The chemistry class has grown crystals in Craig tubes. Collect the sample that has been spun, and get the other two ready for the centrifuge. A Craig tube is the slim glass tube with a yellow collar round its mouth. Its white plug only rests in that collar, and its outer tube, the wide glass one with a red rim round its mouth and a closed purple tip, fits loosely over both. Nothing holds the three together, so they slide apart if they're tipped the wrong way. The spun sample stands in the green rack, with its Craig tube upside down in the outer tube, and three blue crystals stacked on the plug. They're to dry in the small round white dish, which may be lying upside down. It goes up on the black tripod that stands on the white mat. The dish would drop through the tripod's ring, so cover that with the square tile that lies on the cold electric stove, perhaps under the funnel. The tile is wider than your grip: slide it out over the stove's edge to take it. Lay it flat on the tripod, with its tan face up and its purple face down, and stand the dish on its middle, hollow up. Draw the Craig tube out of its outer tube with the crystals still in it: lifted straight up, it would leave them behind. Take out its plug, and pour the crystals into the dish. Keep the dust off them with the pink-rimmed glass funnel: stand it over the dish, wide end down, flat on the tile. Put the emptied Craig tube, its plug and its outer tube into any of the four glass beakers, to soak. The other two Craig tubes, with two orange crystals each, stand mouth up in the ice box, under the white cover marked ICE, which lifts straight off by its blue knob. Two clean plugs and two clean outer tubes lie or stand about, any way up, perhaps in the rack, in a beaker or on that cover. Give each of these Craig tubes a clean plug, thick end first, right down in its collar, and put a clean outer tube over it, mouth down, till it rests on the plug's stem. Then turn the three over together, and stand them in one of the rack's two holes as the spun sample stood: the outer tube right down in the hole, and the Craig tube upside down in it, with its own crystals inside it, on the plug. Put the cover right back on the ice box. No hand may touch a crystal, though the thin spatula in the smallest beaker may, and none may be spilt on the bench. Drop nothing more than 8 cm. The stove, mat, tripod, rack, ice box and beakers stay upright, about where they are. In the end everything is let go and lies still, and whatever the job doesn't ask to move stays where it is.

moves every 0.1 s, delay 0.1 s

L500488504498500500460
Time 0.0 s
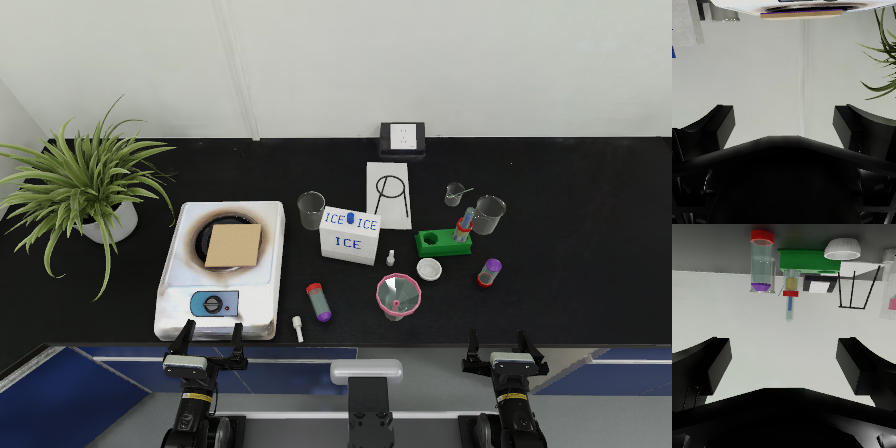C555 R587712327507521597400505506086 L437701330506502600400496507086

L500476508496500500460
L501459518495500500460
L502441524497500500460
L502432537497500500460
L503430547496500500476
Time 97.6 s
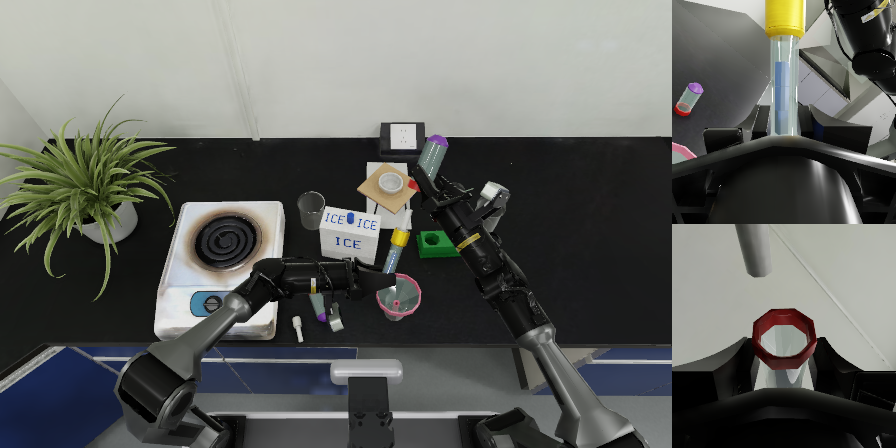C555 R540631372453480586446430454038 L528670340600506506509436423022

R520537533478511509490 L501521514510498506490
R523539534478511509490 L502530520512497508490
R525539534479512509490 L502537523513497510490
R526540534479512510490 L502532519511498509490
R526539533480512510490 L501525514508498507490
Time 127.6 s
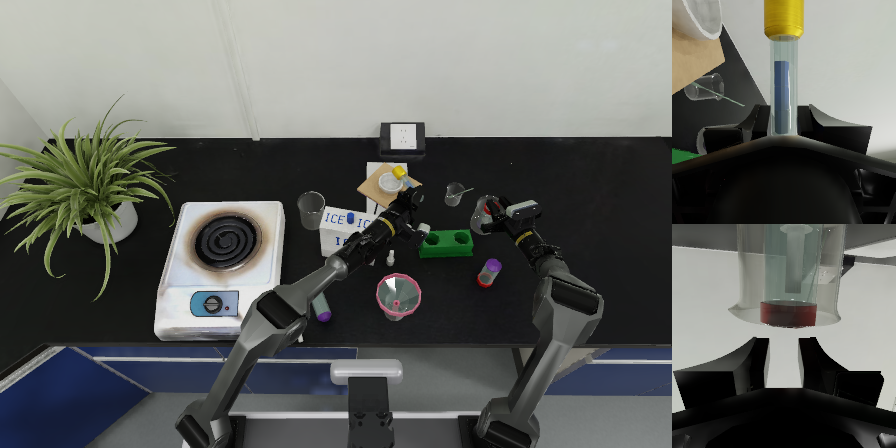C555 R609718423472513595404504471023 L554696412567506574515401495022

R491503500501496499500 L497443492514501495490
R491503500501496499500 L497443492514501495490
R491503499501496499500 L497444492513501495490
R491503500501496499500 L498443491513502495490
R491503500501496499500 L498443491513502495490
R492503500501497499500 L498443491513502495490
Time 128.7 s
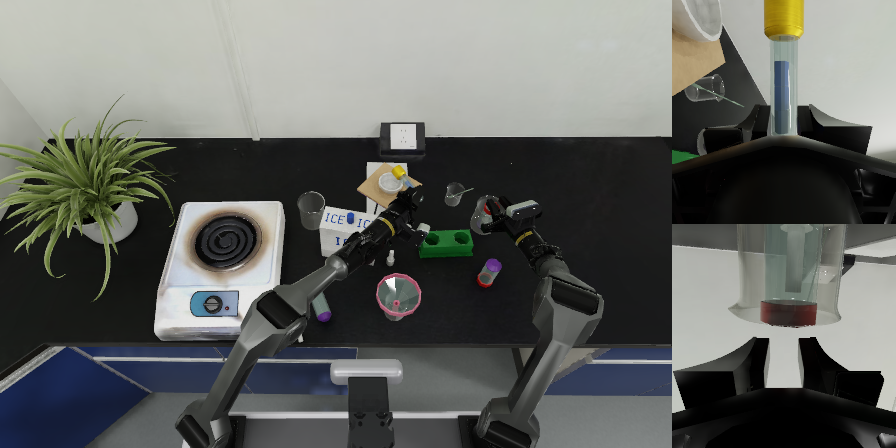C555 R609718423472513595404504471023 L554696412566506575515401495022

R491503500500496499500 L498444491513502495490
R492503500501497500500 L498444491514501495490
R492503500501497499500 L497444491514501495490
R492503500501496499500 L497443492514501495490
R492503500500496499500 L497444492513501495490
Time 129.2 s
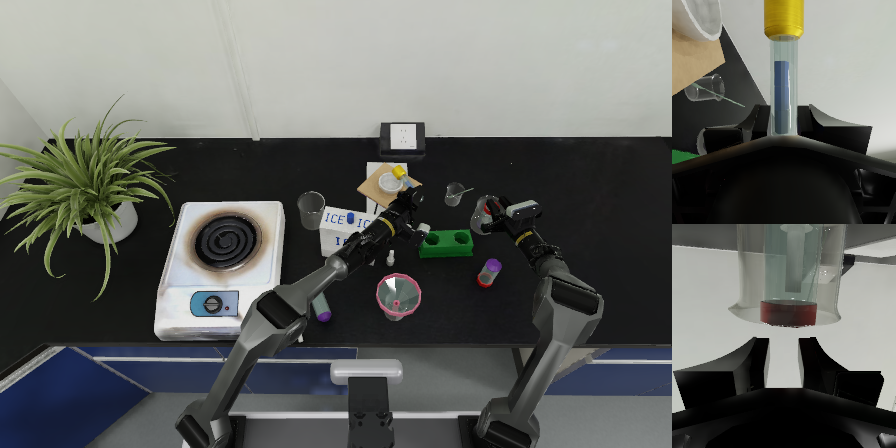C555 R609718423472513595404504471023 L554696412566506574515401494022

R492503500500497500500 L498444491513502495490
R492503500501497500500 L498444491513502495490
R492503500501496499500 L498443491513502495490
R491503500501496499500 L498444491514501495490
R492503500500497500500 L498444491514501495490
R492503500501497499500 L498443491514501495490
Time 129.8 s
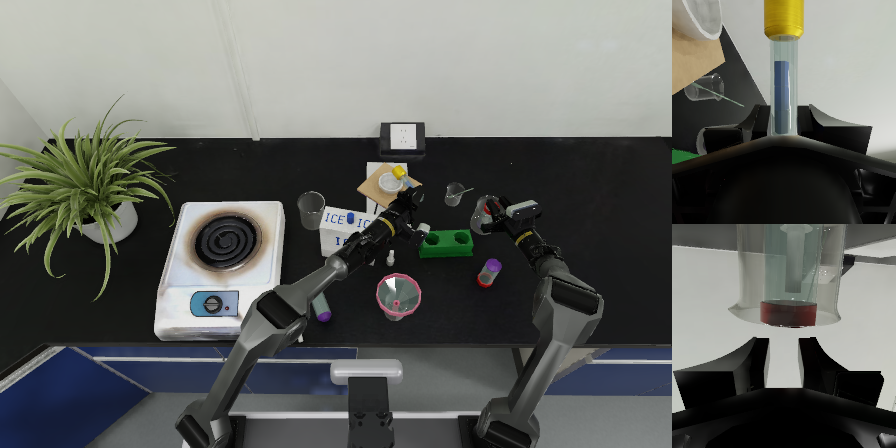C555 R609718423472513595404504471023 L554696412566506575515401495022

R492503500501496499500 L497443492513502495490
R491503500501496499500 L497443492513502495490
R491503500501497500500 L497444491513502495490
R492503500501497499500 L498444491514501495490
R492503499500496499500 L498444491514501495490
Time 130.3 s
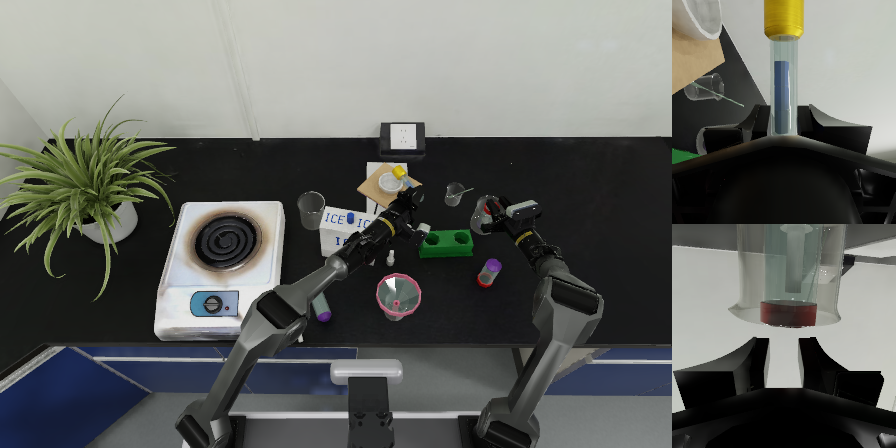C555 R609718423472513595404504471023 L554696412567506574515401495022

R491503499500496499500 L498444491514501495490
R492503499500496499500 L497444492513501495490
R492503500501496499500 L497443492513502495490
R492503500501497499500 L497443492513502495490
R492503500501497499500 L498444491513502495490
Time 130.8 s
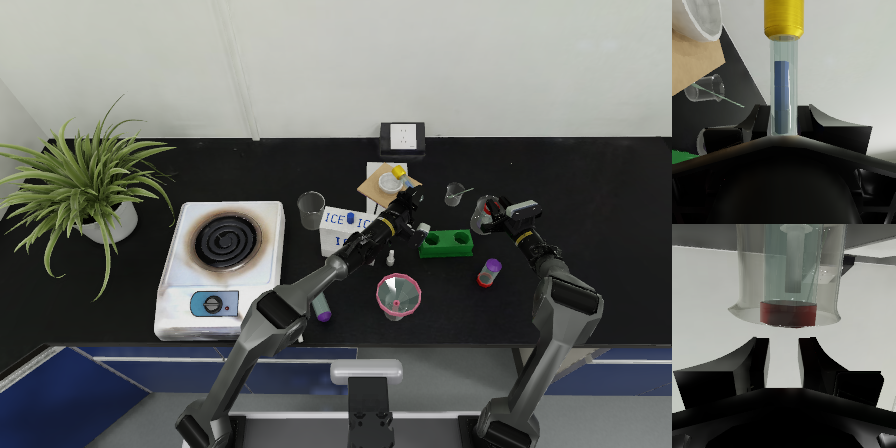C555 R609718423472513595404504471023 L554696412566506575515401495022

R492503499501496499500 L498444491514502495490
R492503499500496499500 L497444491514501495490
R492503500501497500500 L498444491513501495490
R492503500501497500500 L498444491514501495490
R492503499500496499500 L497444492513501495490
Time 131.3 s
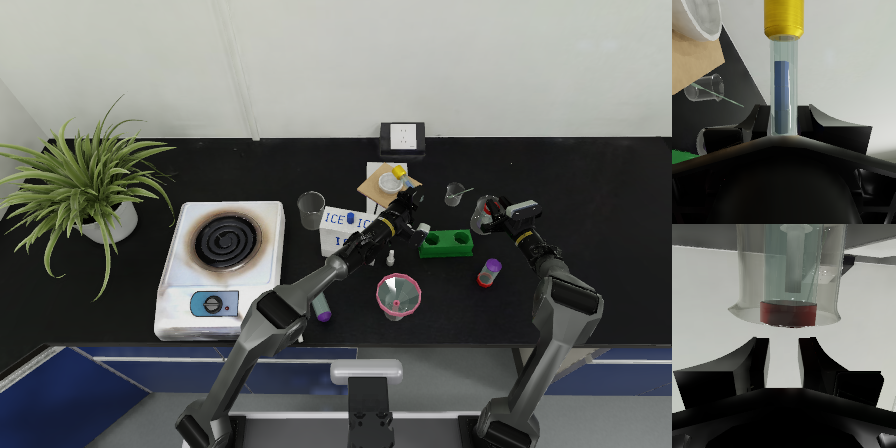C555 R609718423472513595404504471023 L554696412566506575515401495022

R492503499500496499500 L497444492513502495490
R492503500500496500500 L497444492513502495490
R492503500501497499500 L498444491513502495490
R492503500501497499500 L498444491514501495490
R492503500501497499500 L497444491514501495490
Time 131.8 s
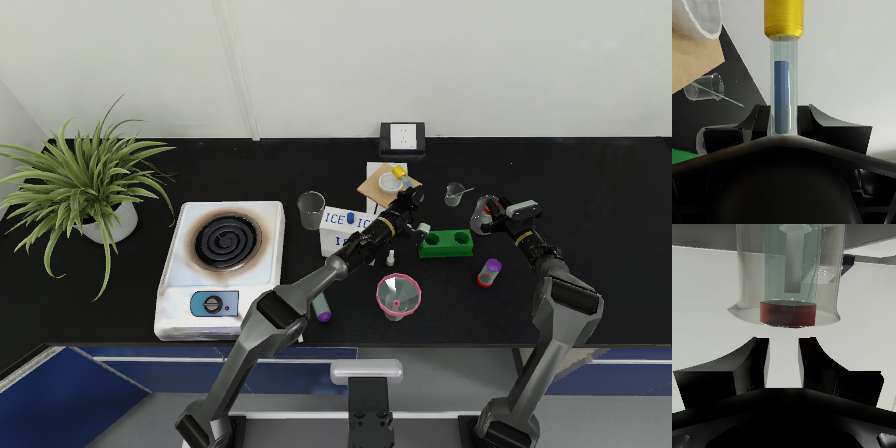C555 R609718423472513595404504471023 L554696412567506574515401495022

R492503500501496499500 L497444492514501495490
R492503499501496499500 L497444492513502495490
R492503499501497499500 L497444491513502495490
R492503500501497499500 L498444491513502495490
R492503500500496499500 L498444491514501495490
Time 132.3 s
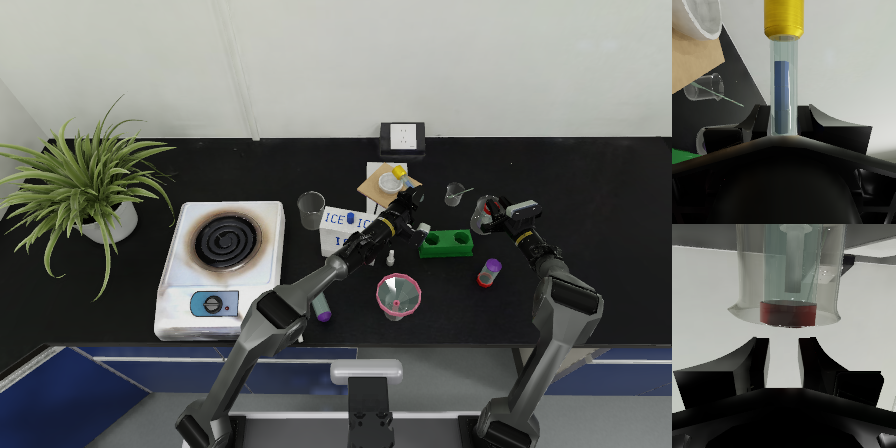C555 R609718423472513595404504471023 L554696412567506574515401495022

R492503499500496499500 L497444491514501495490
R492503500500497500500 L497444491514501495490
R492503500501497499500 L497444492513501495490
R492503500501497499500 L497444492513502495490
R492503500501497500500 L497446490511503489490
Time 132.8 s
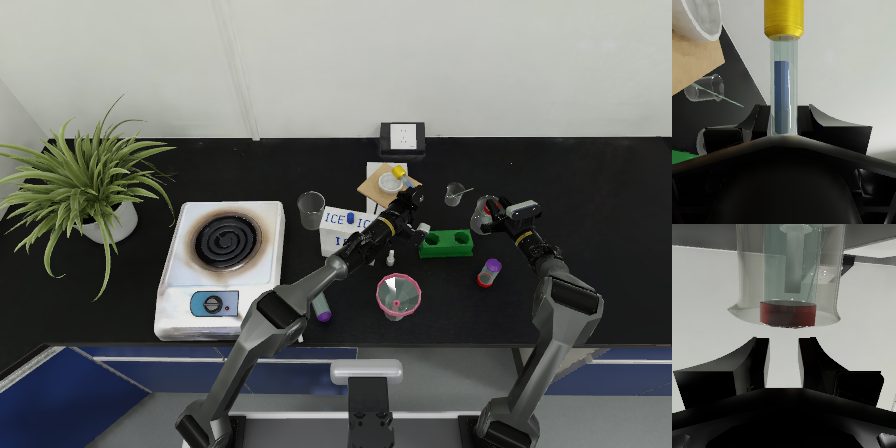C555 R609718423472513595404504471023 L554696412566506575515401495022

R492503500500497500500 L497448488509505482490
R492503499500496499500 L496448488506506478490
R492503499500496499500 L495449488504507477490
R492503500500497499500 L495449488503507478490
R492503500501497499500 L496450488502507478490
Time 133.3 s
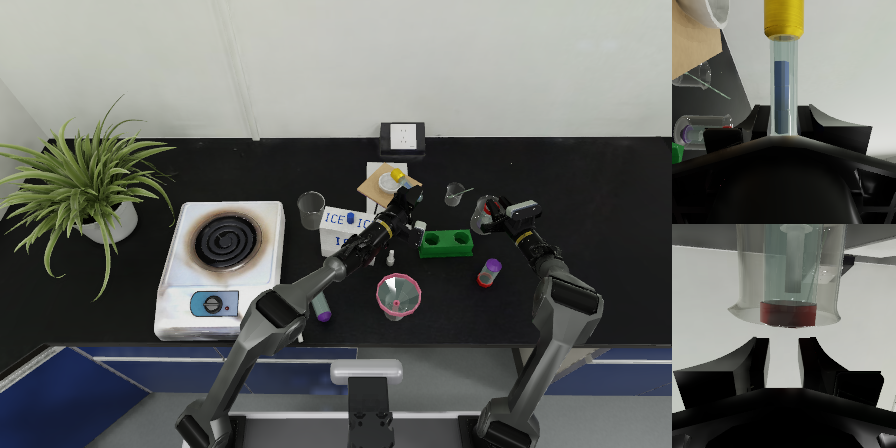C555 R609718423472513595404504471023 L553696412568499573494400504022

R492503500501496499500 L496448488501507478490
R492503500500496500500 L496446489501508479490
R492503500500497500500 L496446489502507482490
R492503500501497500500 L496446489504506484490
R492503500501497499500 L496446489505505486490
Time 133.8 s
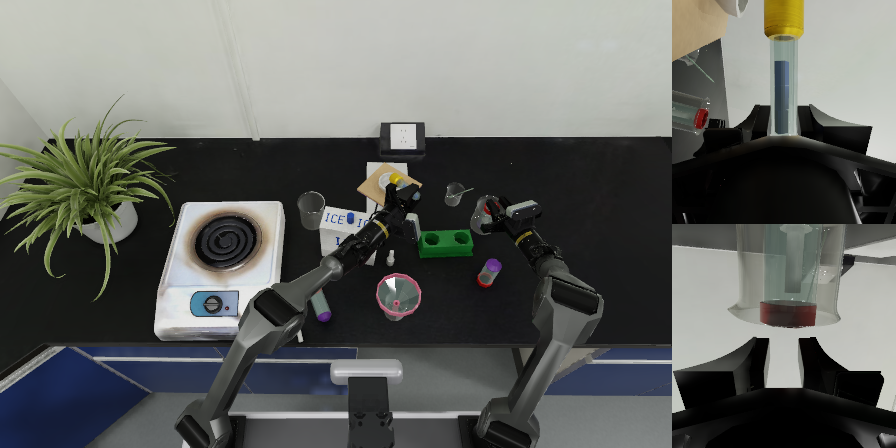C555 R609718423472513595404504471023 L551695412569495572474405519022

R492503500500497499500 L496446489505505486490
R492503500500496499500 L496446489505505487490
R492503499500496499500 L495445489505505487490
R492503500500497500500 L495443489505504487490
R492503500501497499500 L495442489505504487490
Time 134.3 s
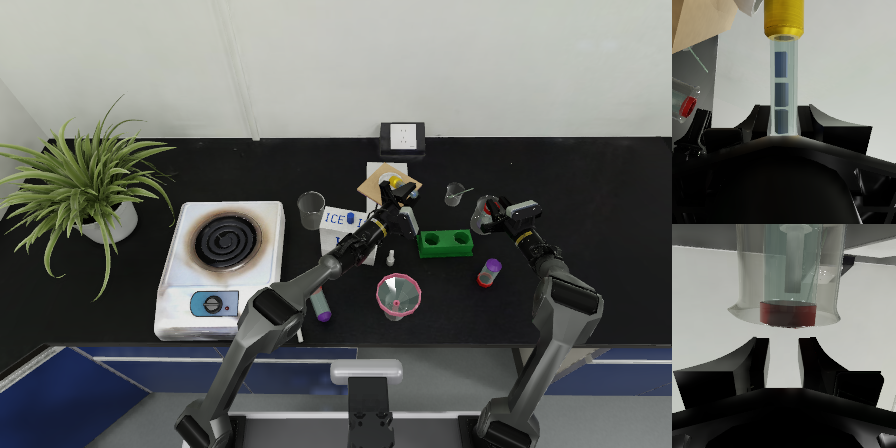C555 R609718423472513595404504471023 L550695413569495572462412529022

R492503500501497499500 L495441490505504487490
R492503500501497500500 L494440491504504486490
R492503500500496499500 L494439491504503487490
R492503499500496499500 L494437492504503487490
R492503499500497500500 L494436492505503488490
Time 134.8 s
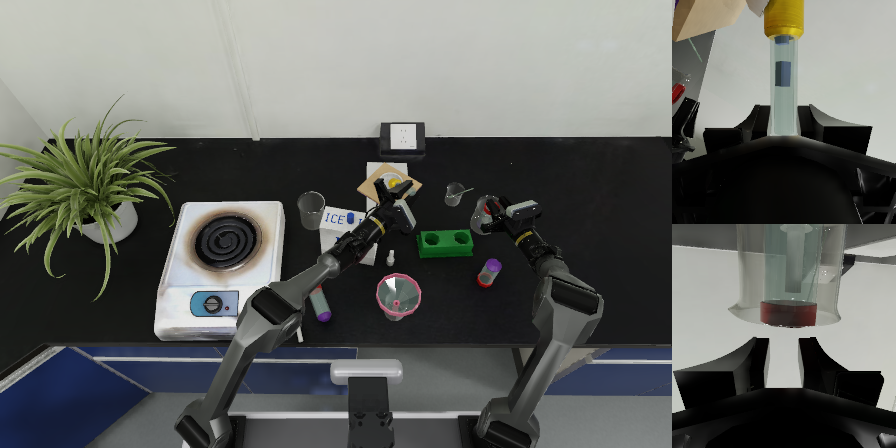C555 R609718423472513595404504471023 L549694414568495573452421539022

R492503500501497499500 L493435492504503487490
R492503500501497499500 L493436493504502487490
R492503500500497499500 L493437493504502488490
R492503500500496499500 L493437493504502488490
R492503500500496500500 L493438493503502488490
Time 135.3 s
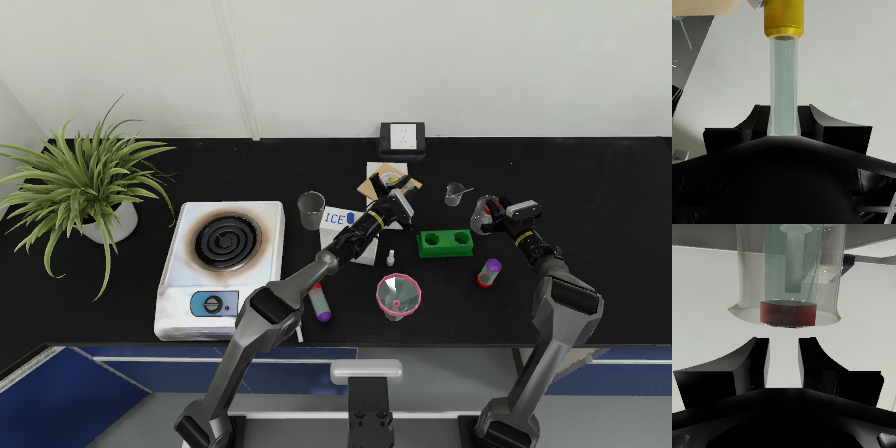C555 R609718423472513595404504471023 L548690416567496574444432547022

R492503500501497500500 L492438494503502488490
R492503500501497499500 L492437494503501488490
R492503500501497499500 L492437494503501489490
R492503500501497499500 L492437495504501490490
R492503500501496499500 L492438495503501489490
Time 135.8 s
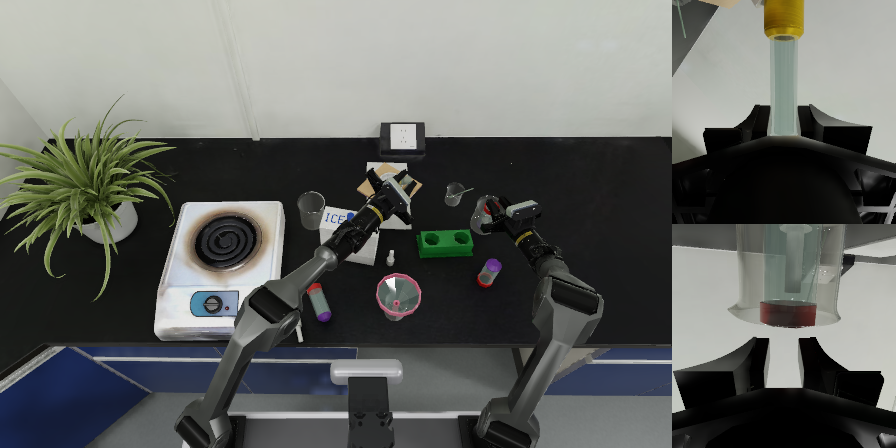C555 R609718423472513595404503471023 L546688419565500576436445554022

R492503499500496499500 L492439496504501490490
R492503499500496499500 L494443493507501493490
R492503500501497499500 L495447491510501496490
R492503500501497499500 L497450490512501498490
R492503500501497499500 L497450490512501497490
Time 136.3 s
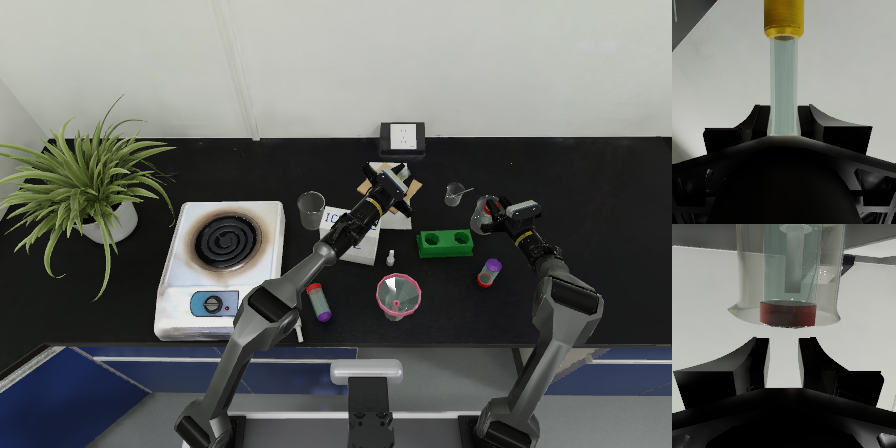C555 R609718423472513595404504471023 L545685420563502577431455557022

R492503499500496499500 L497449490513502497490
R492503499500496499500 L497449489513502497490
R492503500500497500500 L497446488513502498490
R492503500501497499500 L497442486513501498490
R492503500501497499500 L497436484513501498490
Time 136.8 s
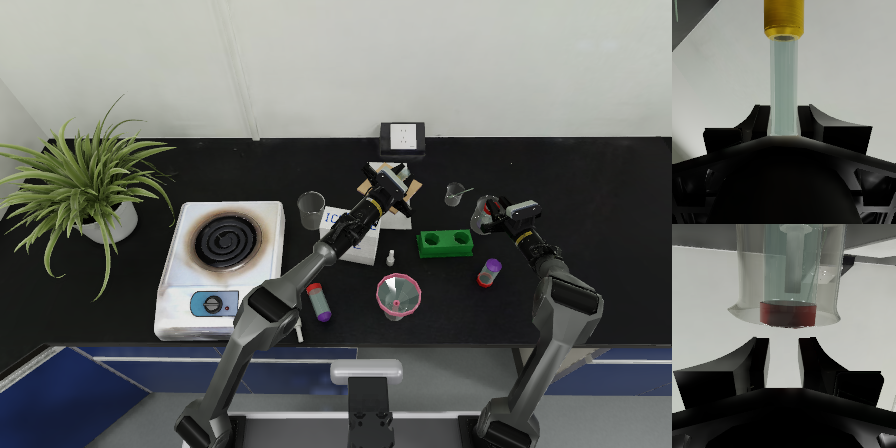C555 R609718423472513595404504471023 L545685420563502577431457558022

R492503500500496500500 L497430483514501498490
R492503500500496499500 L496429484515501497490
R492503500501497500500 L496425481515501496490
R492503500501497499500 L497431481514501497490
R492503500501497499500 L498429480514501497490
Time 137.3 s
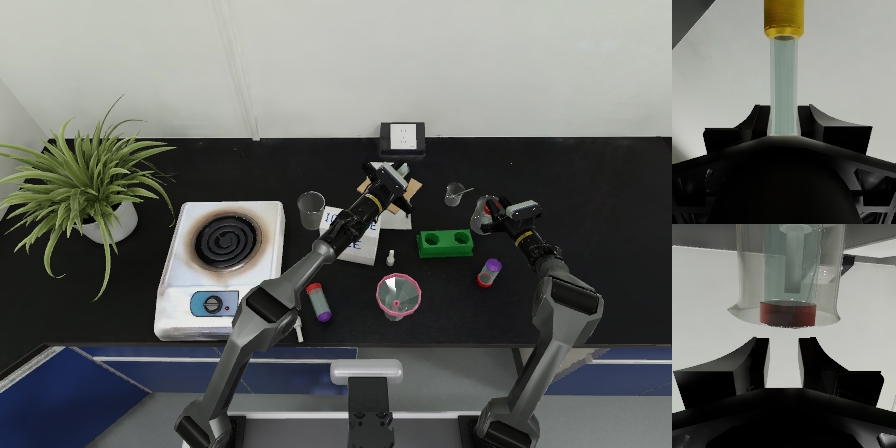C555 R609718423472513595404504471023 L544681420562503578430456557022

R492503500500496499500 L499432480514502497490
R492503499500496499500 L499436481514502497490
R492503500501497500500 L498440483514502497490
R492503500501497499500 L498442484514501497490
R492503500501497499500 L498443483514501497490
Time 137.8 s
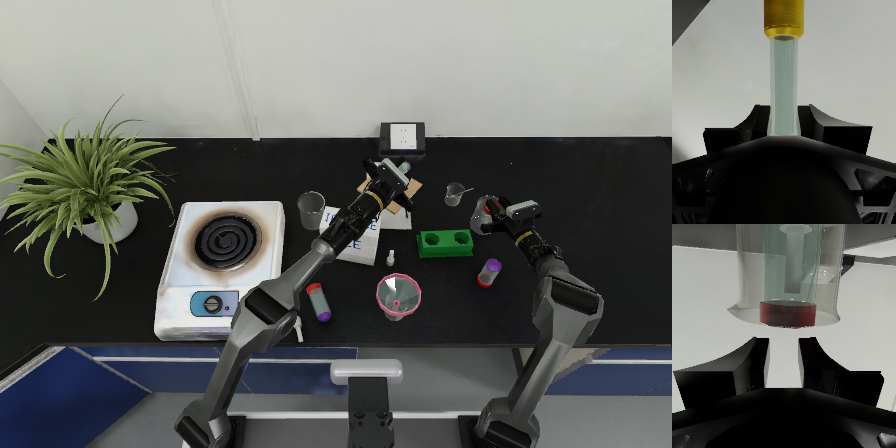C555 R609718423472513595404504471023 L544678419562503578430457557022

R492503500500496499500 L498443484515501498490
R492503499500496499500 L498443484514502497490
R492503500500497500500 L498443484514502497490
R492503500501497499500 L498443484514502497490
R492503500501497499500 L497443484515501498490
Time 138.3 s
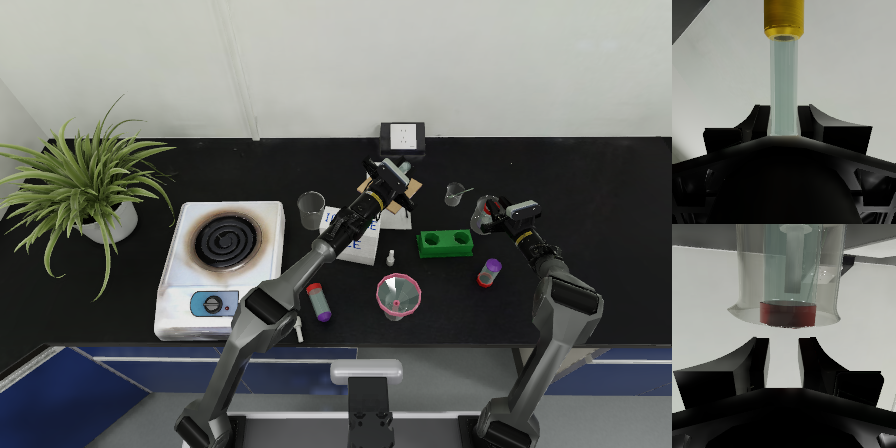C555 R609718423472513595404504471023 L544678419562503578430457557022

R492503500500497500500 L497443484514501497490
R492503500500497499500 L497444484514501498490
R492503500501497500500 L497444484514501497490
R492503500501497500500 L498444484514502497490
R492503500500496499500 L498444484514502497490
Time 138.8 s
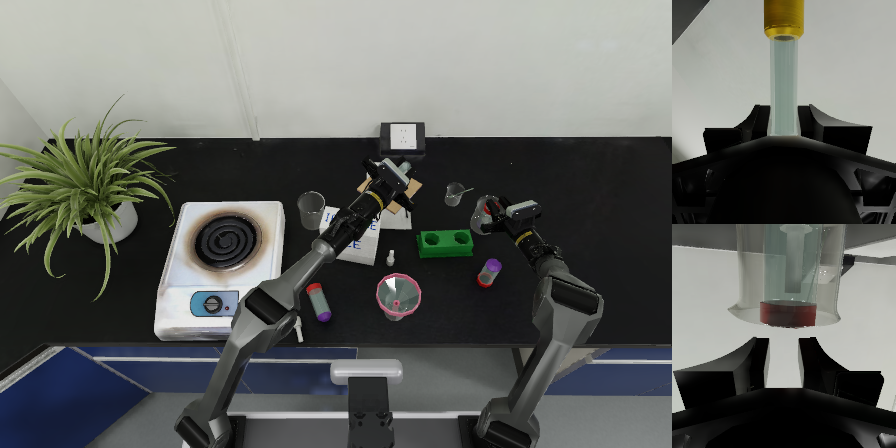C555 R609718423472512595404504471023 L544678419562503578430457557022

R492503499500496499500 L498443484514502497490
R492503499500496499500 L497443484515501498490
R492503500501497499500 L497444484514501497490
R492503500501497499500 L497444484515501498490
R492503500500497500500 L497443484514502497490
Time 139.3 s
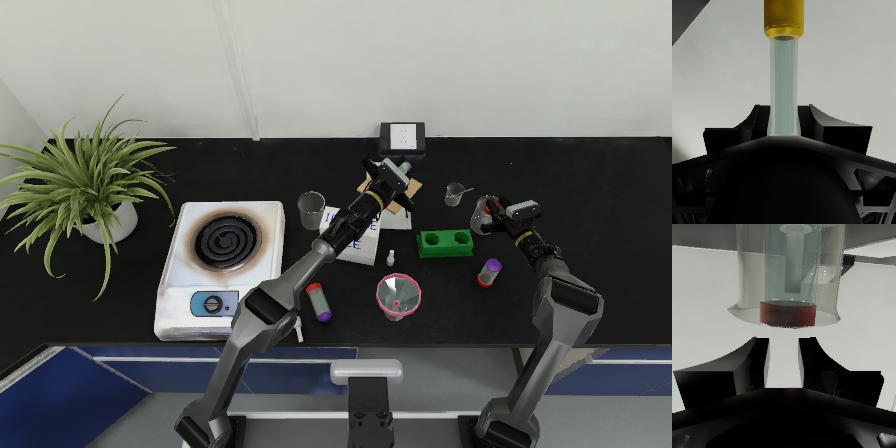C555 R609718423472513595404504471023 L544678419562503578430456557022

R492503500501496499500 L498444484514502497490
R492503499500497500500 L498444484514502497490
R492503500500497500500 L497444484514501497490
R492503500501497499500 L497444484514501497490
R492503500501497499500 L497443484515501498490
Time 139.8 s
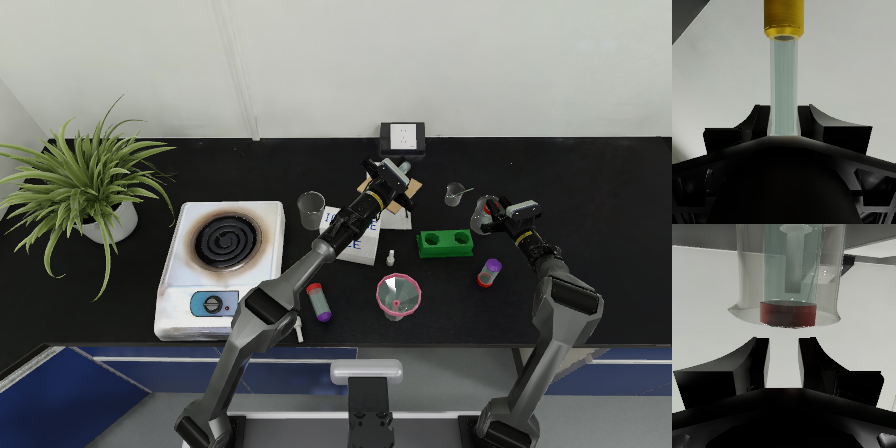C555 R609718423472513595404504471023 L544678419562503578430457557022

R492503500500497499500 L498444484514502497490
R492503499500496499500 L498444484514502497490
R492503499500496500500 L498444484514502497490
R492503500500497500500 L497444484515501498490
R492503500501497499500 L497444484514501497490
